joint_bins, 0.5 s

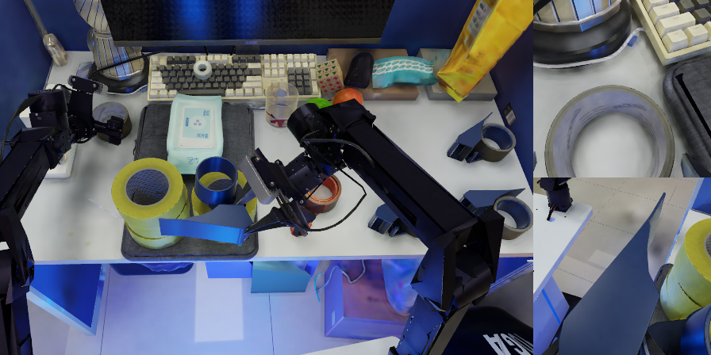R joints 17 103 92 -79 -61 -93, 283 -66 219, -26 84 -48, 95 30 1, 41. L joints -6 144 120 -14 17 15, 660 196 63, 70 -37 -61, -47 -88 -1, 87. Camera -14 -3 858, 49 -15 -86, -20 -98 6

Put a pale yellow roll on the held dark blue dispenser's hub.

128 128 128 128 128 128 0 125 81 93 105 130 136 137
